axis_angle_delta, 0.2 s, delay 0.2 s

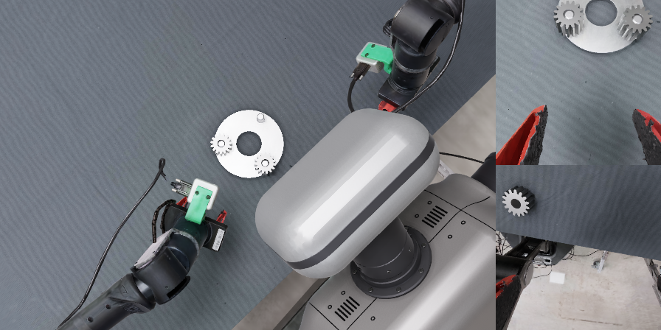R 175 -274 176, -20 2 -98, 18 -98 -6, 96. L 282 107 107, 22 -51 -83, -91 -42 2, 62. Camera 151 125 1207, 12 -12 -99, -69 -72 0

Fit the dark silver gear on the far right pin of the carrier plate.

right position: 0.0 0.0 0.0; gripper: 9.7
left position: 0.1 3.8 1.5; rotation: 0.00 -0.45 0.89 2.3; gripper: 6.3
